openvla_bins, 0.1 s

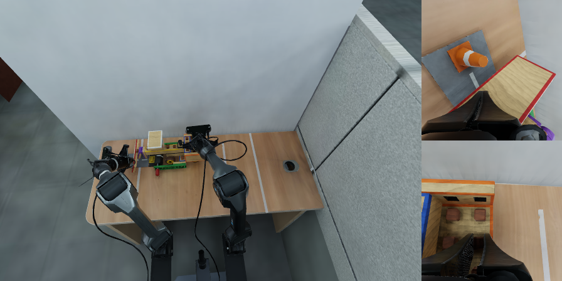R -51 24 1092, -3 6 100, 99 -9 3, 13. L -398 93 1108, 21 -8 97, 23 -96 -13, 0. Camera 1026, 0 -56 -83

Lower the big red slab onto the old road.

128 128 128 128 128 128 0 131 129 130 128 128 128 0
